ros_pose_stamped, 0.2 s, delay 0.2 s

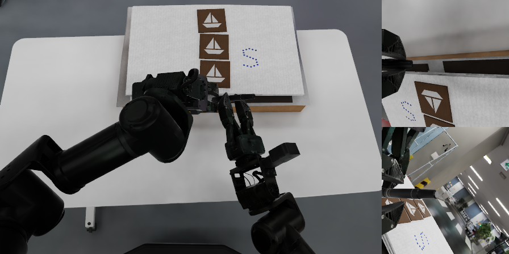R 512 -120 187, 98 20 0, 17 -80 -57, 32. L 522 -86 157, 32 -47 -83, 93 -1 36, 16. Camera 168 -16 867, 36 0 -93, 1 -100 1
right_pose: {position: {x: 0.5123, y: -0.1201, z: 0.1874}, orientation: {x: -0.691, y: 0.143, z: -0.650, w: 0.281}}
right_gripper: {position: 0.0317}
left_pose: {position: {x: 0.5216, y: -0.0863, z: 0.1565}, orientation: {x: 0.708, y: 0.642, z: -0.042, w: 0.292}}
left_gripper: {position: 0.0161}

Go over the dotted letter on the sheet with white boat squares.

right_pose: {position: {x: 0.5155, y: -0.1199, z: 0.1857}, orientation: {x: -0.691, y: 0.143, z: -0.650, w: 0.281}}
right_gripper: {position: 0.0000}
left_pose: {position: {x: 0.5217, y: -0.0863, z: 0.1568}, orientation: {x: 0.707, y: 0.642, z: -0.042, w: 0.292}}
left_gripper: {position: 0.0000}
